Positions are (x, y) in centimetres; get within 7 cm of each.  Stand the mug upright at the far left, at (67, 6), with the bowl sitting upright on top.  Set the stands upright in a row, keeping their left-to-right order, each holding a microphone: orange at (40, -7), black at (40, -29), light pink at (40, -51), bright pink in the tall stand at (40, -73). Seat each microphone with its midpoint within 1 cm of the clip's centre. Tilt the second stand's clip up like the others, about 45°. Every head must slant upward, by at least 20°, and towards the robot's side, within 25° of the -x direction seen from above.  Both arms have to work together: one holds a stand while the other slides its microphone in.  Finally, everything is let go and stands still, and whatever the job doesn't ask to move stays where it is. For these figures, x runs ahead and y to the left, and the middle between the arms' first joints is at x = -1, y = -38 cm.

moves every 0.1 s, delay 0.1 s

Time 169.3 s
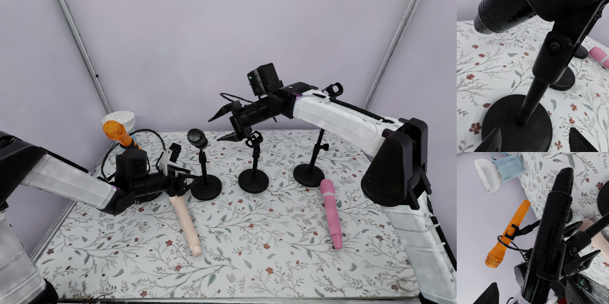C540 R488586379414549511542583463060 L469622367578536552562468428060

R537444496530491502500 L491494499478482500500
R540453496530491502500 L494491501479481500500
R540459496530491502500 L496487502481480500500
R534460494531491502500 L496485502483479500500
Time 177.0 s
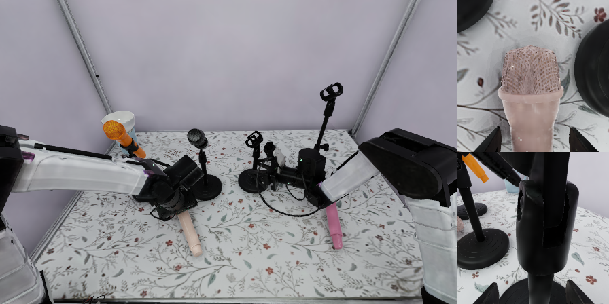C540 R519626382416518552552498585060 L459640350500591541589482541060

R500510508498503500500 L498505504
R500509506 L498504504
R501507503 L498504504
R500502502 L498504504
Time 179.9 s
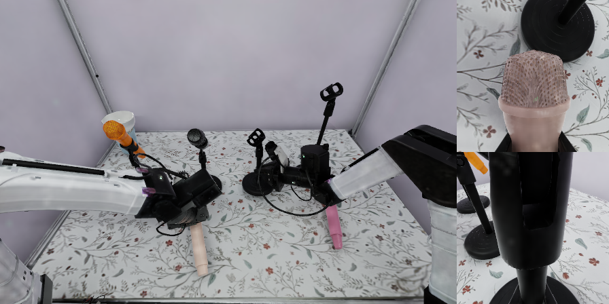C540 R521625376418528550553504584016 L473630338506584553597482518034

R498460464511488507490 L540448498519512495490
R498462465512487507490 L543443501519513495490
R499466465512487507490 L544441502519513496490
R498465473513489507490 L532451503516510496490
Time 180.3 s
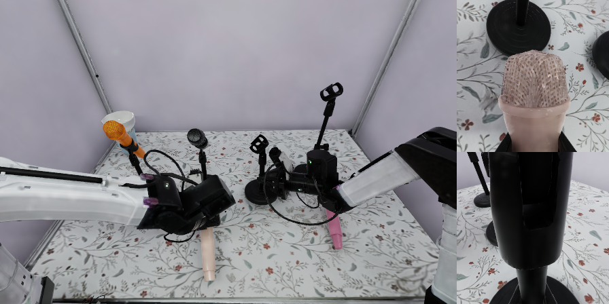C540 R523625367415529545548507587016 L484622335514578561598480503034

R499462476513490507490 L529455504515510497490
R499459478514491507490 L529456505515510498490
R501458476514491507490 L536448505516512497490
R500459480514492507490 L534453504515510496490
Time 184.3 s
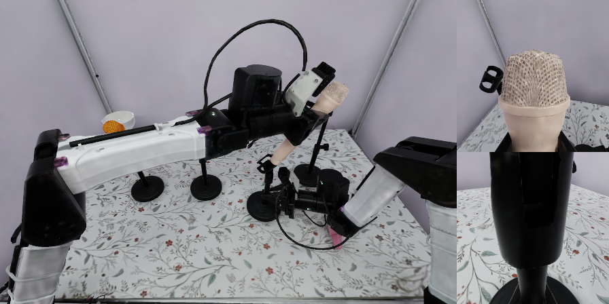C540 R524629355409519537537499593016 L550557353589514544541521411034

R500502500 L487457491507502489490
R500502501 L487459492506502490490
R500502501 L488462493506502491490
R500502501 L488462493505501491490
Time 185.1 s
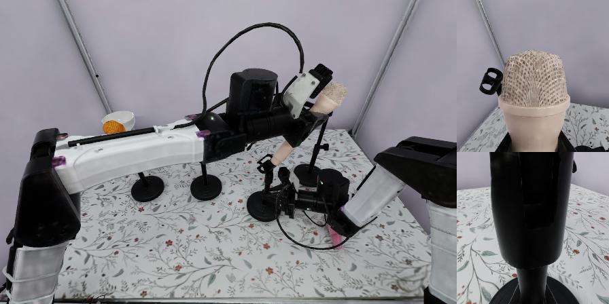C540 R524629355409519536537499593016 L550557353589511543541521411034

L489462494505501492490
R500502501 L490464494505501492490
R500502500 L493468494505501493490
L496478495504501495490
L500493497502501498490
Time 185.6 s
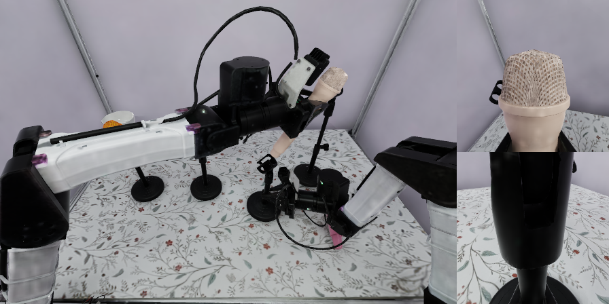C540 R524629355409519536537499593016 L547548352590504544542522412034

L503504500
L504509501
L504509501
L503509501
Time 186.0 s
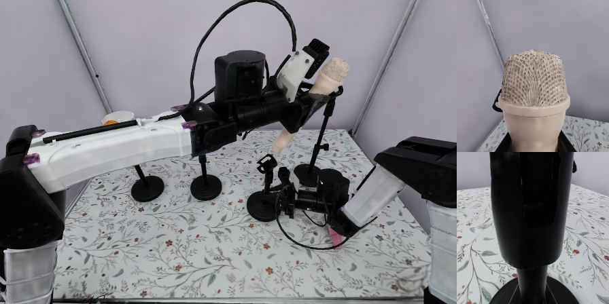C540 R524629355409519536537499593016 L546545351590501543542523412034

L503509501
L503509501
L503509501
L503509501
L503508501
L503513503
L504517506498500503490
L503517506498500503490
L501514505
L498510504
L497509504
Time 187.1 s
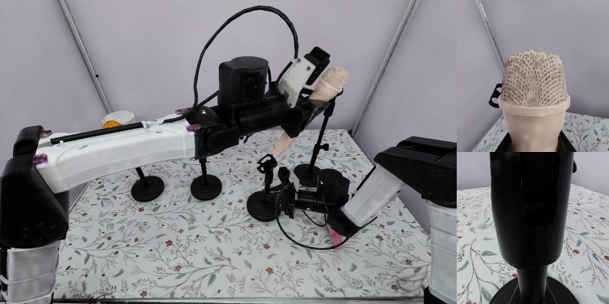C540 R524629355409519536537499593016 L547549352590504543541523411034

L495506504
L495501503
L494497503501499497490
L493492502502500495490
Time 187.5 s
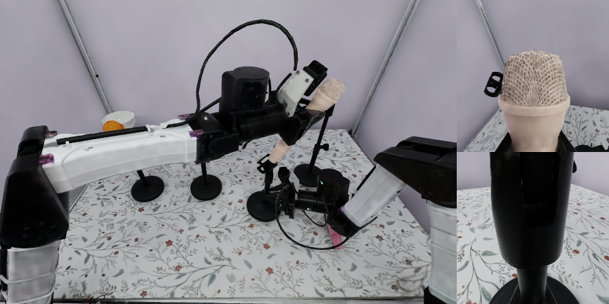C540 R524629355409519536537499593016 L547555352590508542540522411034

L492492502502500495490
L492491501502500495490
L493492499502500496490
L494495498501500496490
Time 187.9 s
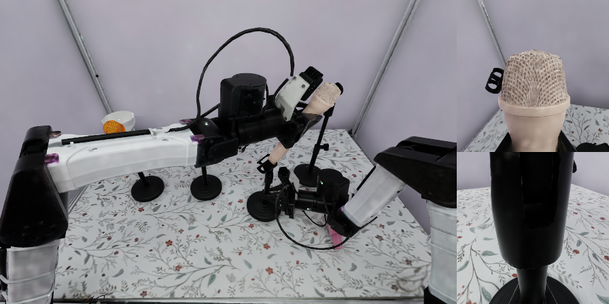C540 R524629355409519536537499593016 L547557353590507543541523412034

L494498498501500497490
L495501499
L495503499
L495506500
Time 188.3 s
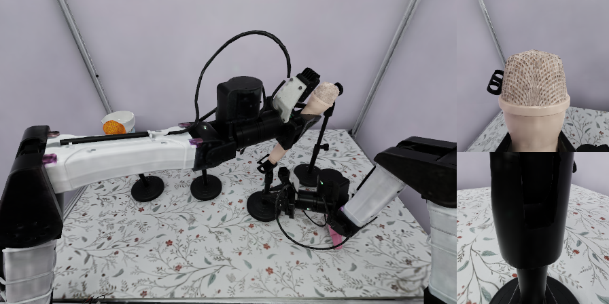C540 R524629355409519536537499593016 L546557353590503543541523412034

L494509500
L494512501498500501490
L496516501498500505490
L499519501498500508490
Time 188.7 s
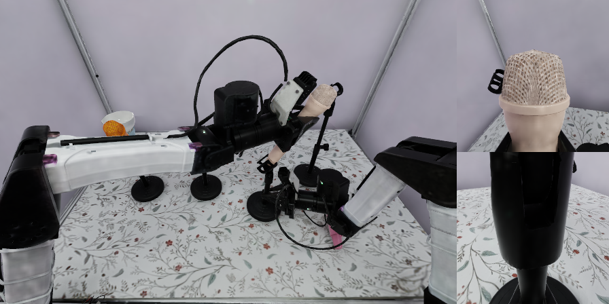C540 R524629355409519536537499593016 L545558353590502543542524412034

L500520501498500510490
L500521501498500511490
L501516500498500508490
L502512500498500508490
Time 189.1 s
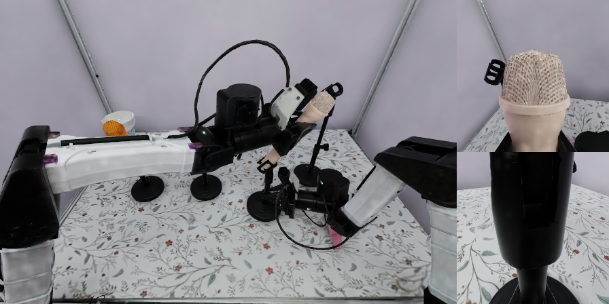C540 R524629355409519536537499593016 L545563353590509543540526412034

L504510500499500508490
L505508501499500507490
L505506501500500506490
L504503501500499505490
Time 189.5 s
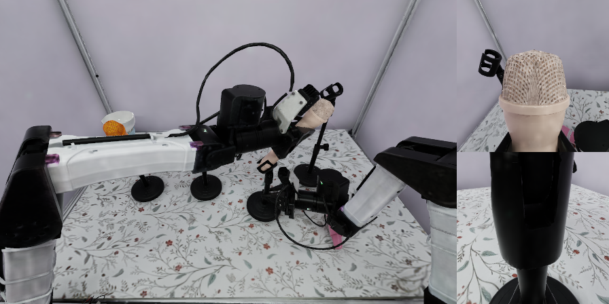C540 R524629355409519537537499593016 L545566353589516543538528412034

L503499501500499504490
L503497501
L503495500
L502495500
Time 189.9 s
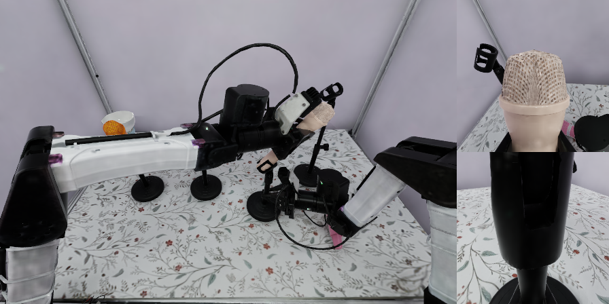C540 R524629355409519537537499593016 L545568353588520543537529412034

L502494500
L502493500
L502493499
L501495499
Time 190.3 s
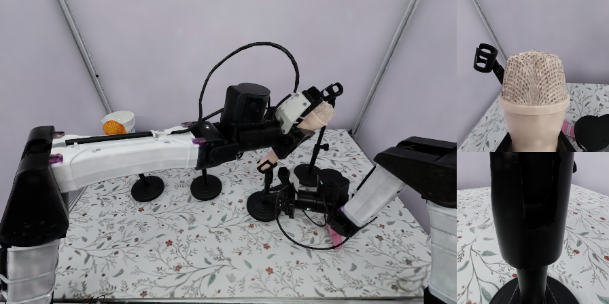C540 R524629355409519537537499593016 L546567354588520543536529412034

hold
hold
hold
hold
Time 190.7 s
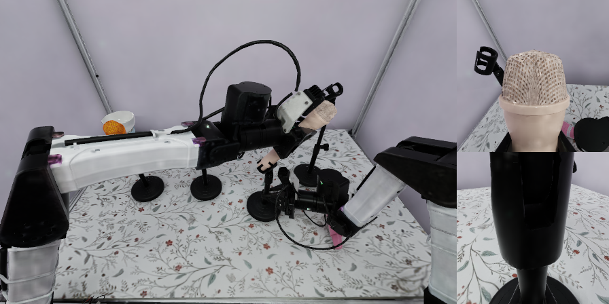C540 R524629355409519537537499593016 L546566353588520543537530412034

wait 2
L498504500501501500490
L495509501
L489515501502501499490
L483519501503501497490
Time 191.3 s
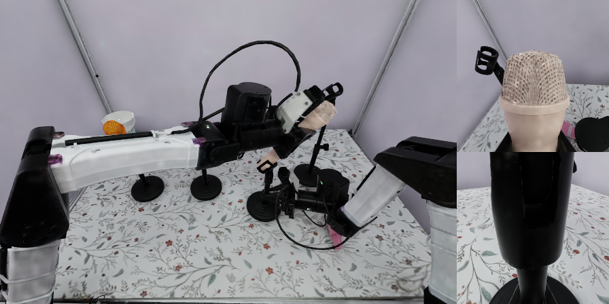C540 R524629355409519537537499593016 L546568353588520544537531412034

L479518500502501496490
L477520501500501495490
L479522501499502496490
L479523501498502497490
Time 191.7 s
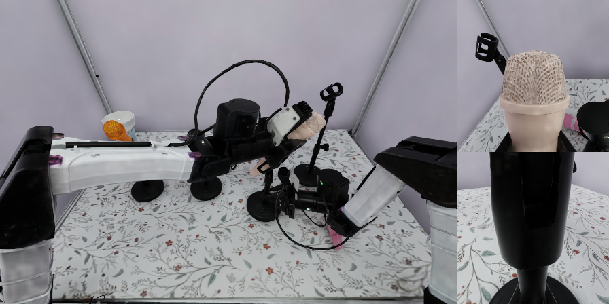C540 R524629355409519537537499593016 L541574353588517545538533414034

L481524501498502498490
L481526502497502500490
L485523502497502501490
L485524503496501502490
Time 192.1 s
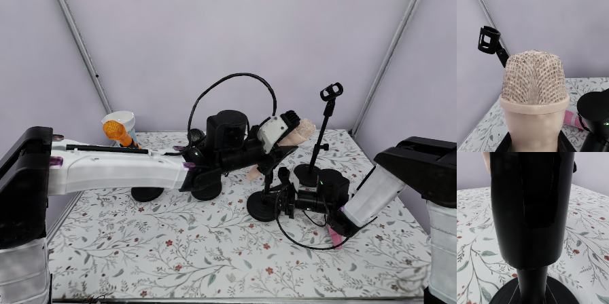C540 R524629355409519537537499593016 L538578353589513544538533414034

L486524503496501503490
L485526503496501503490
L485528504495500505490
L485531504494500505490
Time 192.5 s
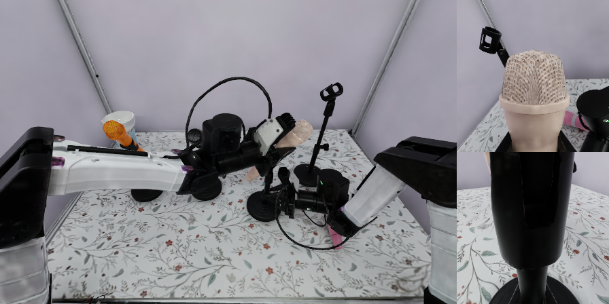C540 R524629355409519537537499593016 L536578353589511544538533414034

L485531504494500506490
L485530503494500506490
L486529503495500506490
L487526502495500505490
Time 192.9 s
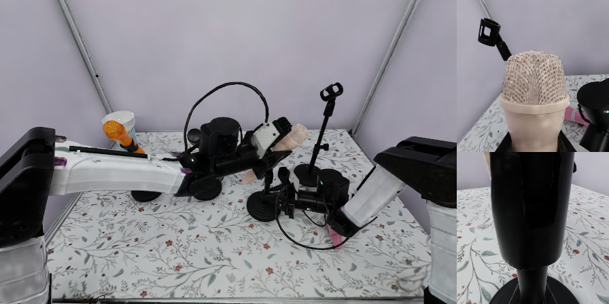C540 R524629355409519537537499593016 L535581353589513544538533413034

L489523502495500505490
L489521502495500505490
L490521502495500504490
L490521502495500504490
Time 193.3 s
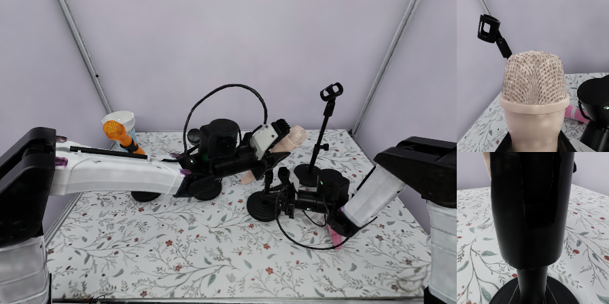C540 R524629355409519537537499593016 L534582354589513544538533413034

L490520502495500504490
L491518501496500504490
L494512501496500503490
L496509501497500502490
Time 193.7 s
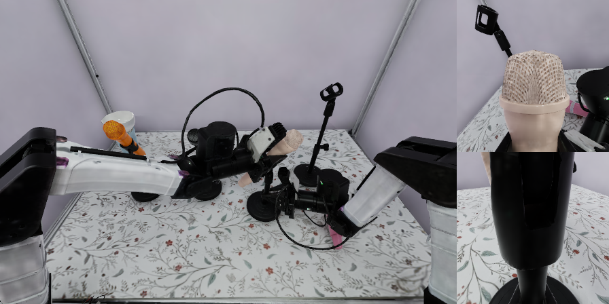C540 R524629355409519537537499593016 L533585354589515543537532413034

L497507501497500502490
L498507500498499502490
L498507500498499502490
L498506500498499502490
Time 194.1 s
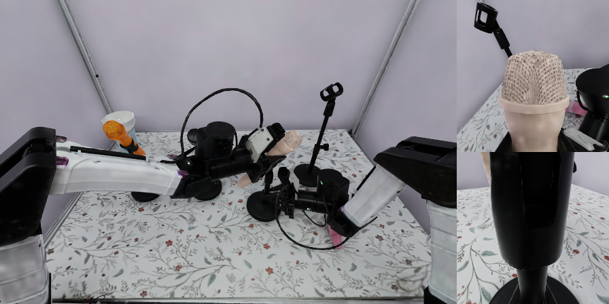C540 R524629355409519537537499593016 L532586354589516543537531412034

L499506500
L500506500
L500505499
L500505499
L500505499
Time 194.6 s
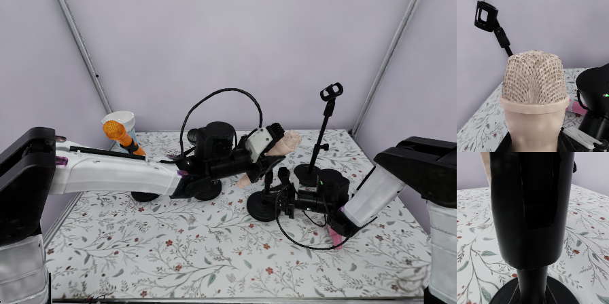C540 R524629355409519537537499593016 L532586354589516543537531412034

L500505500
L500505500
L500504500
L500504500
L500503500
L500503500
L500503500
L500503500
L500503500
L500503500
L500503500
L500503500
L500503500
L500502500500500501527
L500500500500500500527
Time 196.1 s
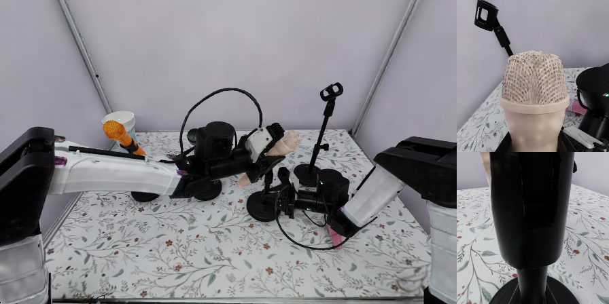C540 R524629355409519537537499593016 L532586354589517543537530412035

L500500500500500500526
L505478502505501493500
L502460499509502487500
L496455495510503486500
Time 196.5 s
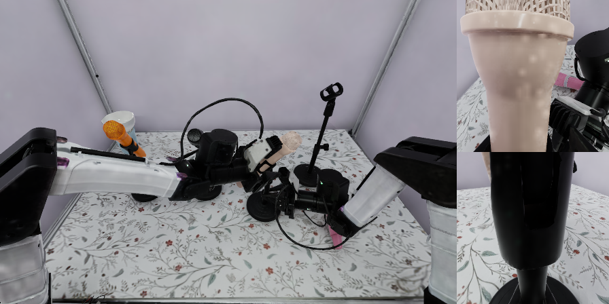C540 R524629355409519537537499593016 L529597354584532543535527411060

L487453490510503486500
L482443484510504485500
R501496500498500499490 L486430483511504484500
R501495500 L496427487512505482500
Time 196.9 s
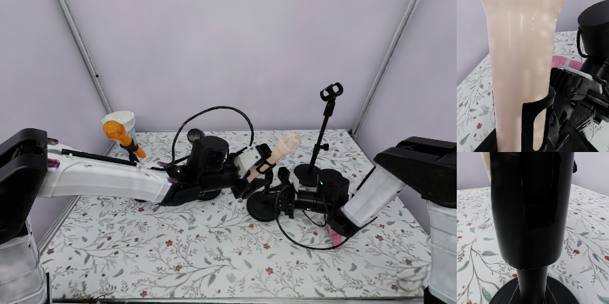C540 R524629355409519536537499593016 L521603352581537545537526411061

R502491499496500498490 L501427489512505483500
R502479499496501499490 L501427489511504486500
R501467500 L499422486511503488500
R501469500 L502422489512503487500
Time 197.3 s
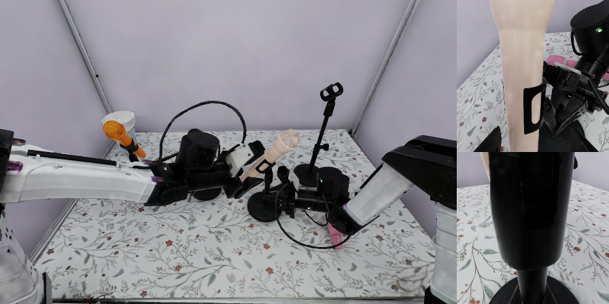C540 R525629355410523536537501593016 L516598349581538544537526411061

R499472502502500503490 L507425492513503485500
R497462506506501505490 L509420493514503484500
R496463507508501506490 L511425496514503484500
R496463507508501506490 L513422497514503483500
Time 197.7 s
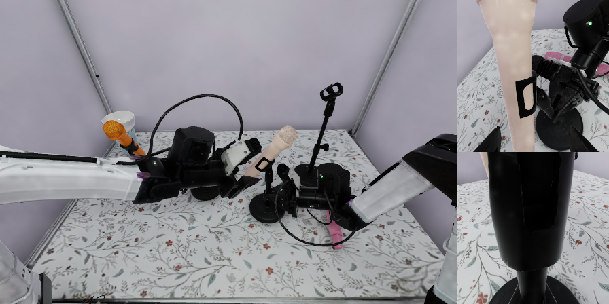C540 R526628353411529535538505592016 L513596346579543544536526410061

R495464507509500507490 L515421498515504481500
R495464508510500507490 L516424499515504480500
R495464508510500507490 L516427499515504480500
R495464508510500507490 L516426499515504480500
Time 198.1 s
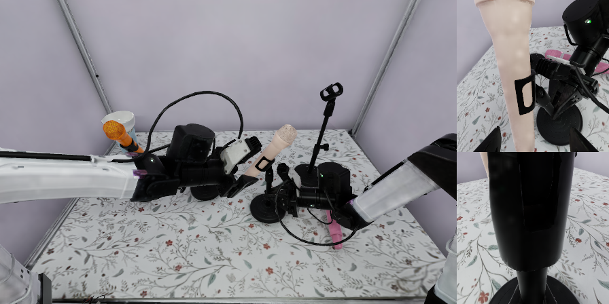C540 R526628353411530535539506592015 L513594346579543544536526410061

R495464508510500507490 L515429499515504481500
R494455510512501508490 L509426497514503483500
R492452519513507508490 L504434495512502486500
R490450528514513508490 L501443494509501490500
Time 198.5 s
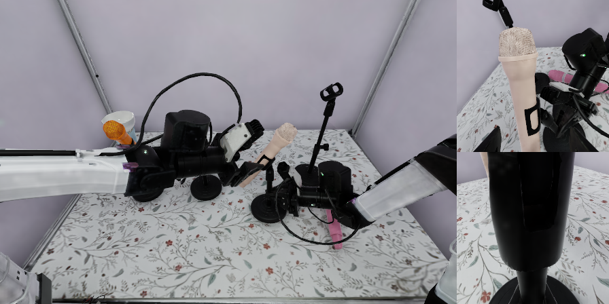C540 R526626353412531536541508591015 L515579345583532546537530412061

R486455536513519507490 L501458494507500492500
R485461540512523506490 L501471496505500495500
R487463542512527505490 L501485500503500496500
R490465542511530505490 L502493503503499497500
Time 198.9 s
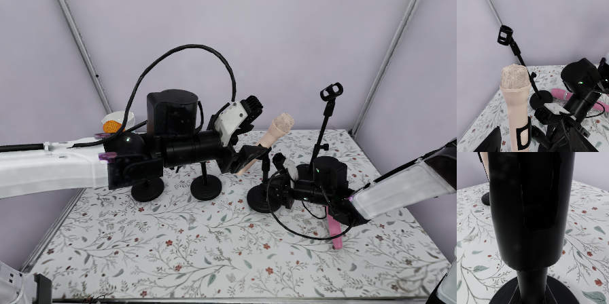C540 R523621359419530550554504584015 L515566342586524546537532413061

R493466541511532505490 L502494504503499497500
R496467539510533505490 L502493504503499497500
R499469538510533506490 L502493504503499497500
R502471537510533506490 L502493504503499496500
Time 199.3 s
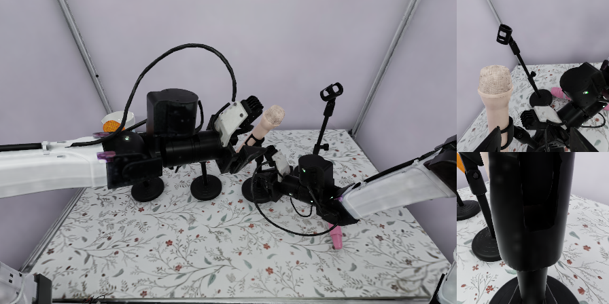C540 R520618366435530569573500569015 L515566342586525545537532413061

R504475537510533506490 L503492504503499496500
R506476535509534506490 L503493504502499496500
R506477533510534506490 L502495503502499497500
R507477531510534506490 L502498502
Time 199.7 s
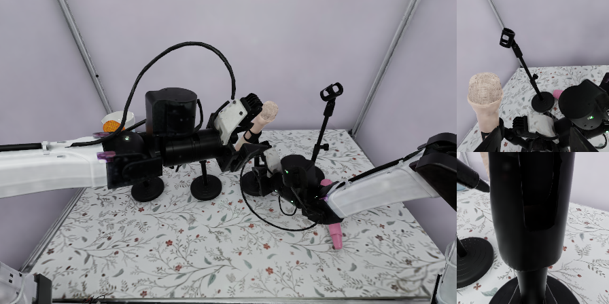C540 R520618372457531585588496547015 L515565343586522547538533414061

R510477529510534507490 L502501502
R513478527509534506490 L502504501
R515480524509534506490 L501506501
R516482521509534506490 L501507500
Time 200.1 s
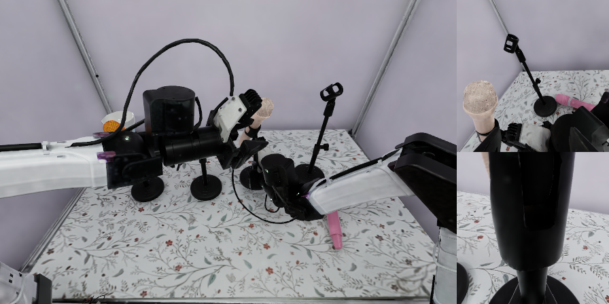C540 R521616378481528594597493522016 L515563343586519547540534415061

R518486516509532506490 L501507500
R521489511508530505490 L501507500
R525489506508527505490 L501507500
R526488504508525505490 L501506500
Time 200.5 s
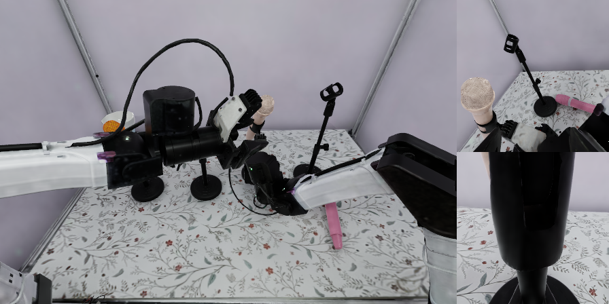C540 R525616381506525597600493495016 L515563343586519547540533415061

R524489502508521505490 L501505500
R520491502507518505490 L500504500
R514499503507514505490 L500503500
R509506504508511506490 L500502500
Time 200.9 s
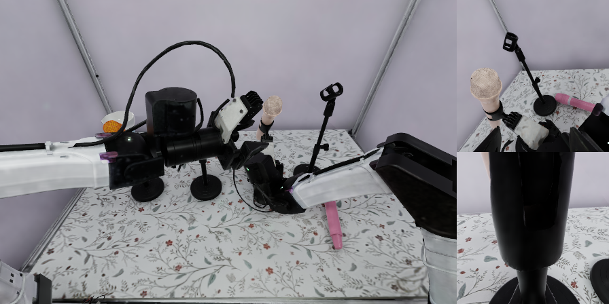C540 R530616380518524595598495483016 L515564343586520547540533414061

R506514504508509505490 L500502500
R505517504508507505490 L500502500
R505513503508507504490 L500502500
R506510502508507504490
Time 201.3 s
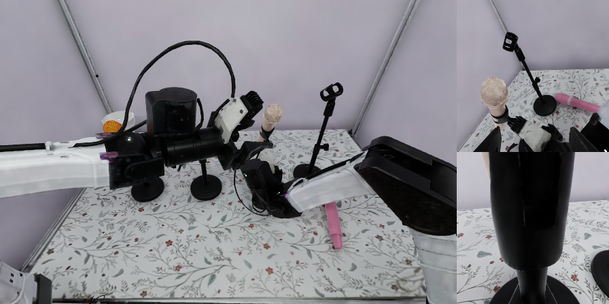C540 R530623381520524595598495481016 L515564343586520547540533414061

R507508501507507504490
R508508501506507503490
R508505500506506502490
R508505500506506502490
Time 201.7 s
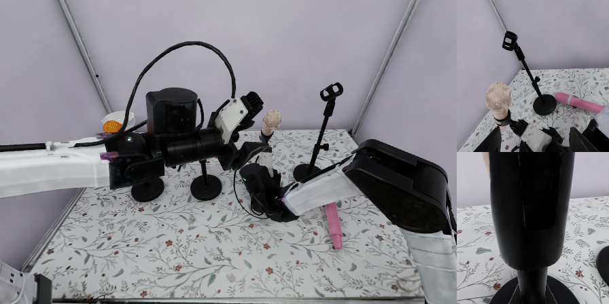C540 R530626381520524595598496480016 L515564343586520547539533414061

R508505500506506502490
R508505500506506502490
R509507499505506501490
R509507499505506501490
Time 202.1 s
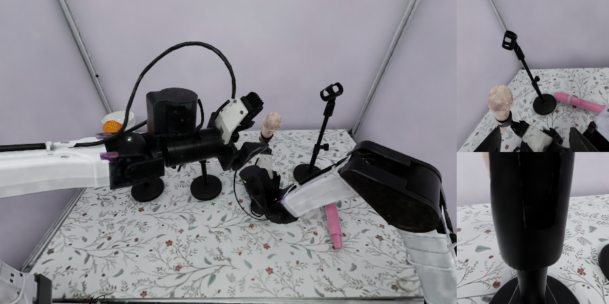C540 R530628381520524595598497480016 L515564343586520547539533414061

R509504499505506501490
R508503499505506501490
R509502499505506501540
R509502499505506501540
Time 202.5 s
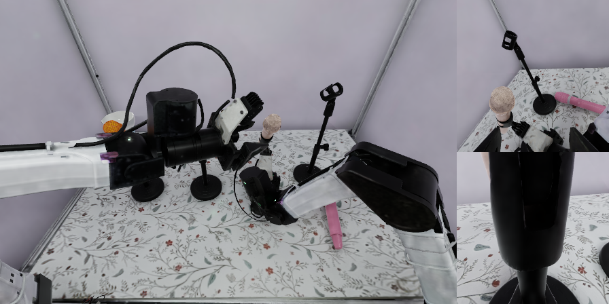C540 R530629381520523595598497480018 L515564343586520547539533414061

R509503499505506500539
R508508498502505498508
R507512498500503497500
R505515497498502496500
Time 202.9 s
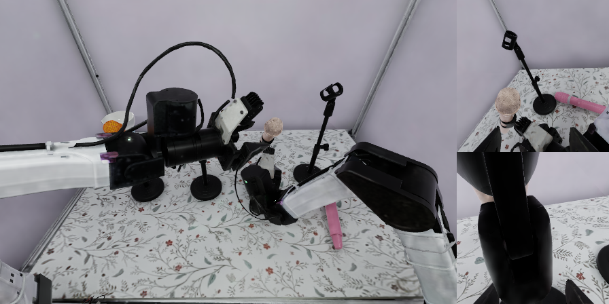C540 R531626382523518595597503476060 L515564343586520547539533414061

R503513497497500496500
R502509498498500497500
R501505498498499497500
R500503499
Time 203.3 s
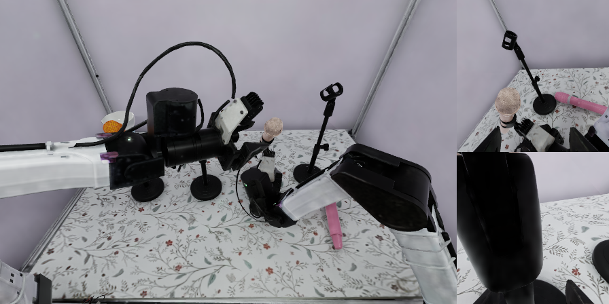C540 R532628381525518595597501474060 L515564343586520547539533414061

R500503499
R499502500
hold
hold
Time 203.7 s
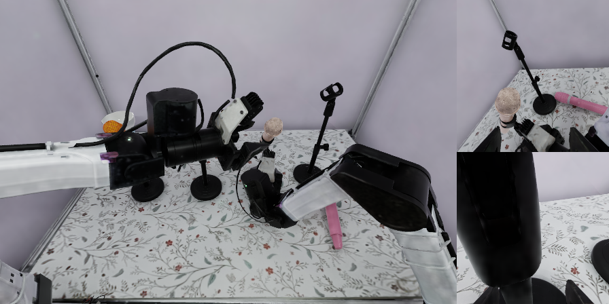C540 R533629381525519595597500474060 L515564343586520547539533414061

R499500492499500500500 L498504501497502504500
R498500485499501500500 L496509502493504509500
R497500474498501500500 L492508507489505514500
R497496469497501502500 L489505510487506517500
